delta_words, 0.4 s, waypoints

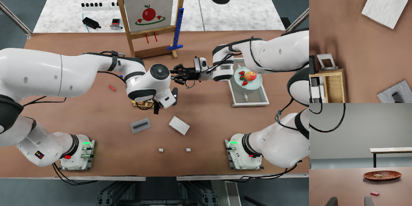R 74 679 442, -100 0 -2, -2 0 100, 32. L 11 749 279, 0 100 1, -16 1 -99, 89. Camera 928, -1 93 36, 100 1 0

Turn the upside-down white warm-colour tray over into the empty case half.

R right 0 tipaway 0 open 1 L right 126 down 99 near 81 tipnear 1 cw 26
